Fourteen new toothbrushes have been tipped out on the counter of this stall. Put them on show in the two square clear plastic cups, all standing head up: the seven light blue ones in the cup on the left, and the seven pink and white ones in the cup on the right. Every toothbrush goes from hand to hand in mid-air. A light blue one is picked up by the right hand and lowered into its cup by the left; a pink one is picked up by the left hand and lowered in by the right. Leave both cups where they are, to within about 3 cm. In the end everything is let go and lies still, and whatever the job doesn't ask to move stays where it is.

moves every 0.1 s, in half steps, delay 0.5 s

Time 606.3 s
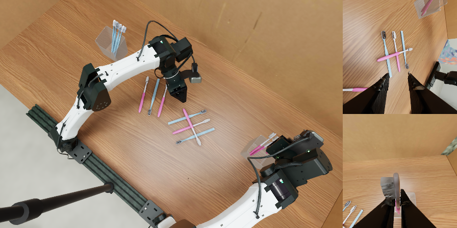C575 R597675272551565557574501433004 L515705316540574446509439422035

R486580504 L512524480510532485500
R486572504499498506496 L511526478510534485500
R489562505 L511526478514538482500
R489558505 L515530476516542480500
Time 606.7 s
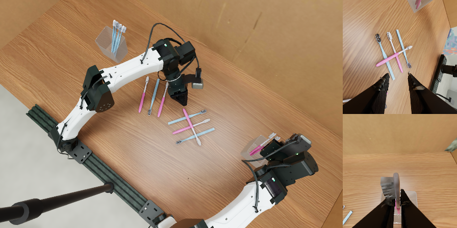C575 R598690272551565557575499434004 L516707313537574445492443418035

R488554504499498506496 L515534474518546480500
R490536503 L513536474518546480500
R493522505 L513538476518548480500
R492518503 L511538478517548478500
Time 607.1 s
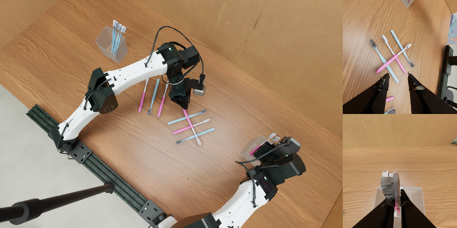C575 R597701271550565557575499434004 L518709311534575443474450418035

R492520501501502504496 L514540480517548478500
R492520503 L510540481517546478500
R492518503 L510540481517546478500
R494516503 L506542481517548478500
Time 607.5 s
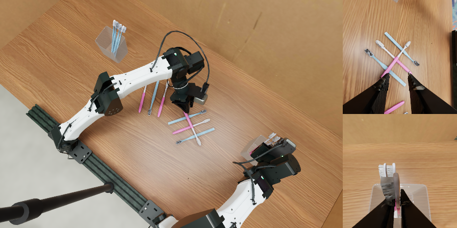C575 R597706271550566556575500434004 L520712307530577443451461422035

R494516503 L506548483518548480500
R494516503 L507550489517548478500
R494516503 L507548491519548477500
R494516503 L505544493514536482500
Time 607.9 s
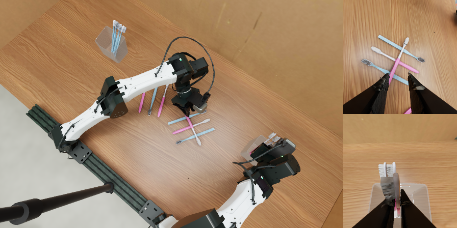C575 R597706271550566556575500434004 L522716304525579444428477434035

R496516501 L501544494509524489500
R496512501 L493546491502516498500
R498506502 L491534489500512502500
L497522490500508500500
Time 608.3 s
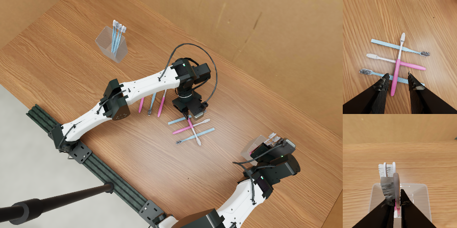C575 R597706271550566556575500434004 L523721303521582447413491451035

L497526490
L497532490
L495528489
L495518489
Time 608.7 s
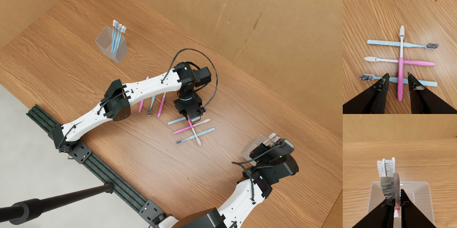C575 R596708271549567556575501434004 L523726303520583448408498460035

L495518489
L494518487
L495516489
L495514489
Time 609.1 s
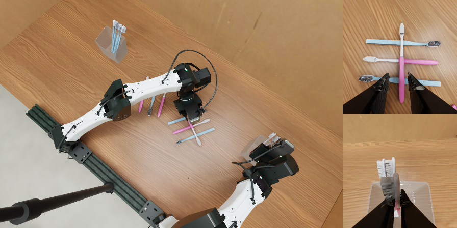C575 R596708271549567556575501433004 L523728303521583449408499462035

L496512488
L496512488
L496512488
L496512488
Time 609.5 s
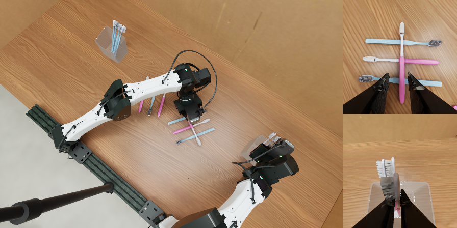C575 R596708271549567556575501433004 L523729303520583449408499462035

L496512488
L496512488
L496512488
L497512490
L495512493
L495510495
L495510495
L498508496
L498508496
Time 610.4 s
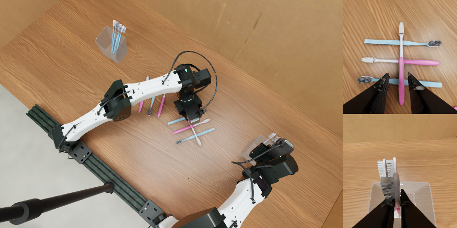C575 R596708271549567556575501434004 L523729302520583449407499462035

L498508496
L498508496
L498508496
L498508496
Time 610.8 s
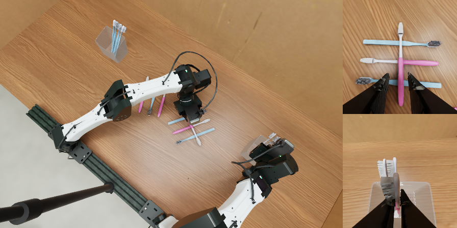C575 R596708271549567556575501434004 L523730302520583448407499462035

L498508496
L498508496
L498508496
L497514492
L496518488500498500500
L494526485
L492510483
L501486490499496496500
L501486492
L499490494
L499496494
L499502494
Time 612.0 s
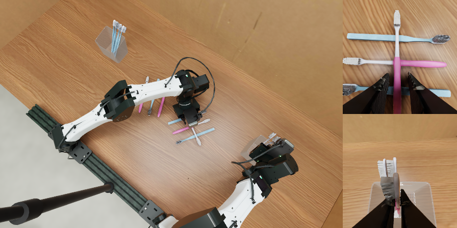C575 R596708271549567556575501434004 L522738300519583448407498463035

L497506494500494502500
L496510497501494504500
L494512497501494506500
L494512497501496506500
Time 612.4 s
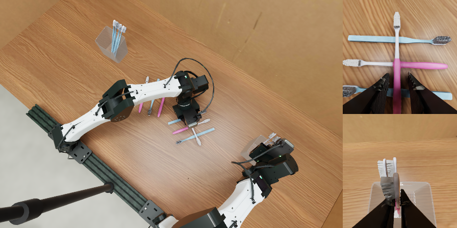C575 R596708271549567556575501434004 L522738300520583448407499463035

L494512497501498506500
L492512497501498506500
L494512497501498506500
L494512497501498506500
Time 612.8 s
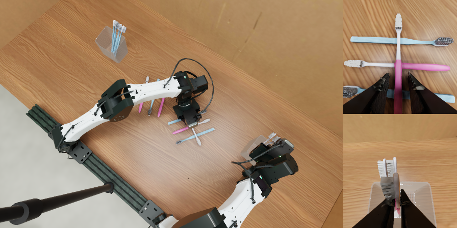C575 R596708271549567556575501434004 L523738300522582448408500462035

L494512497501498506500
L494512497501498506500
L494512497501498506500
L494512499501498506500
R500500500500500500520 L494508499501498506466
R500500500500500500520 L494506497501498506466
R500500500500500500514 L494506499501498506489
R500502500 L494504499501498506490
R493488493 L494504499501498504490
R486476484 L494504499501498504490
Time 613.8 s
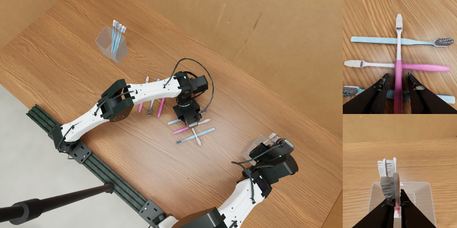C575 R596708271549567556575501434007 L523738300522582447408500461023

R475450475504500501500 L498494500
R468418470510500499500 L500484500
R468388470516500496500 L506472503
R477406477513500494500 L517472506504498498490
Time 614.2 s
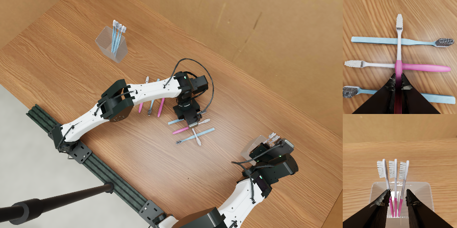C575 R596708271549567556575501434023 L523738300522582448408500461011

R464424490514500500500 L517450510503498492490
R446438501515500506500 L512430513501496492490
R432436505517500508500 L514406516500494488490
R422438518519500510530 L515394522493484479490
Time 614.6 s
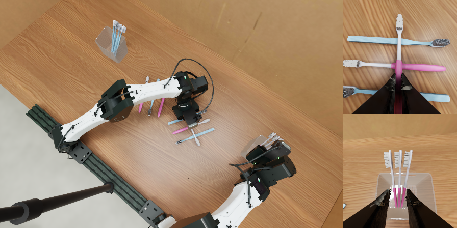C575 R591705268546569555575503434023 L522737299520583447408497461011

R415448527520502512530 L511386525485476474490
R430464521516504512514 L505390520481476476490
R432470521514506514500 L499392522475472477490
R432470521514508514500 L494404519471472478490
